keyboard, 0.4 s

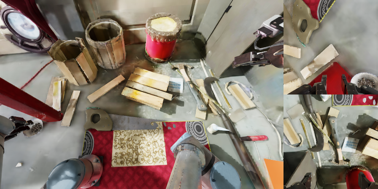R 374 340 294, 2 88 48, -100 3 0, 88. L -564 584 130, 20 88 43, -63 46 -63, 30. Camera 764, -1 89 45, 100 1 0

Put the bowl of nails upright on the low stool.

L> a81 f43 s32 k1 q5 l4 x1
